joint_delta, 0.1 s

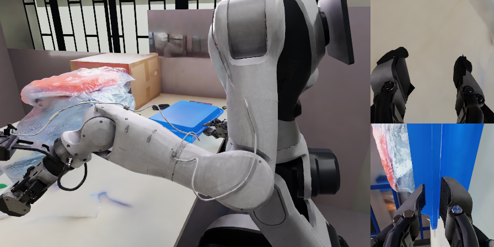R joints -127 -56 58 -102 2 -38 -56, 218 -269 64, 97 -22 -13, -13 1 -99, 17. L joints 91 -66 -98 -112 73 38 -53, 441 491 177, 65 50 -57, 61 -79 0, 51. Camera -54 767 534, 31 -87 -39, -94 -34 0

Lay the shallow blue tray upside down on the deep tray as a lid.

R489498498498486495492506 L500500500500500500500501
